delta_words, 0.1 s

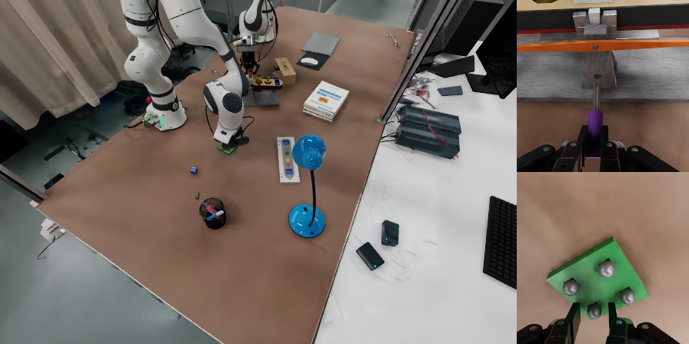R -154 820 789, -18 91 37, -92 -2 -40, 33. L -58 801 1259, 3 77 -64, -100 0 -5, 16. Camera 849, -1 81 59, 100 1 0

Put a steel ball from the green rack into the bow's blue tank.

R left 2 down 1 away 4 ccw 1 tipright 1 close 1 L right 0 tipaway 0 close 16
